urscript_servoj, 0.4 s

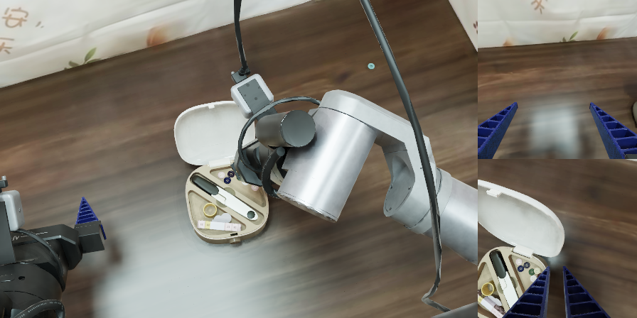R joints -37 -24 35 -99 -21 82 -56, 445 -93 71, 47 12 -88, 24 -97 0, 21. L joints 4 8 0 -120 14 53 95, 439 218 115, 81 -13 -57, -14 -99 2, 103. Camera 153 38 881, 34 -11 -94, -31 -95 0
servoj([-0.6414, -0.4258, 0.6162, -1.7264, -0.3635, 1.4279, -0.9753]) # right
rq_move(204) # right
servoj([0.0647, 0.1483, 0.0059, -2.0897, 0.2469, 0.9237, 1.6615]) # left
rq_move(0) # left

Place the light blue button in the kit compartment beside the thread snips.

servoj([-0.6157, -0.4899, 0.5345, -1.6853, -0.3735, 1.3827, -0.9593]) # right
rq_move(202) # right
